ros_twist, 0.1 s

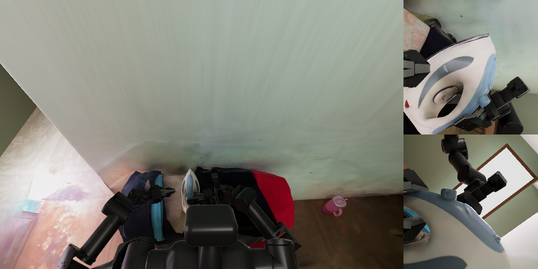R 323 82 186, -9 99 -6, 79 3 -61, 37. L 372 182 169, 33 -86 -40, -94 -35 -2, 0. Camera -64 31 1183, 64 -1 -77, 0 -100 1

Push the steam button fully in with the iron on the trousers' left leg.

right_twist: {linear: {x: 0.038, y: -0.063, z: -0.009}, angular: {x: 0.03, y: 0.68, z: -0.08}}
right_gripper: {position: 0.000}
left_twist: {linear: {x: 0.076, y: -0.070, z: 0.053}, angular: {x: 0.11, y: 0.20, z: 0.06}}
left_gripper: {position: 0.000}
